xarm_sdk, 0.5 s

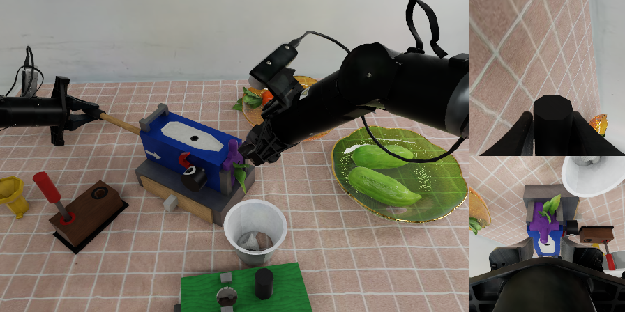R 393 -3 174, 39 52 -76, -82 57 -3, 38. L 617 349 70, 64 -59 -49, 43 -27 87, 20. Camera 13 19 529, 70 1 -71, -1 -100 -3
right.set_servo_cartesian([392.7, -3.4, 173.8, -177.8, 40.9, -123.5])
right.set_gripper_position(318)
left.set_servo_cartesian([616.7, 348.8, 70.0, 119.8, 4.7, 49.9])
left.set_gripper_position(165)

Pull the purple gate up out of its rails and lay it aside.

right.set_servo_cartesian([408.5, 6.6, 174.9, -180.0, 41.2, -121.7])
right.set_gripper_position(322)
left.set_servo_cartesian([616.6, 348.8, 69.9, 119.8, 4.7, 49.8])
left.set_gripper_position(0)
